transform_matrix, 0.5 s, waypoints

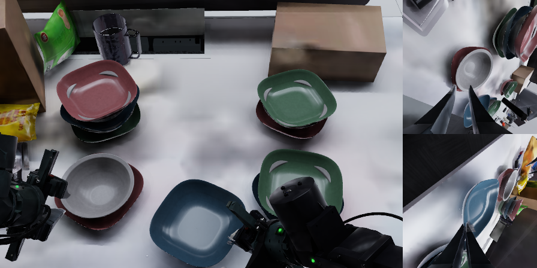R 278 -53 64, 39 55 -74, 39 63 67, 4. L 335 229 93, 47 -23 -85, 76 -38 52, 26. Camera 7 0 708, 60 0 -80, -3 -100 -2
right matrix: -0.837 0.387 0.387 0.278 0.546 0.633 0.549 -0.053 -0.033 0.671 -0.741 0.064; gripper: 0.004
left matrix: 0.451 0.761 0.467 0.335 0.893 -0.385 -0.235 0.229 0.001 0.523 -0.852 0.093; gripper: 0.026

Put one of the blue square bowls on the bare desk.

right matrix: -0.839 0.386 0.384 0.277 0.544 0.633 0.551 -0.054 -0.030 0.671 -0.741 0.047; gripper: 0.000
left matrix: 0.458 0.764 0.455 0.331 0.889 -0.391 -0.238 0.225 -0.004 0.514 -0.858 0.069; gripper: 0.024
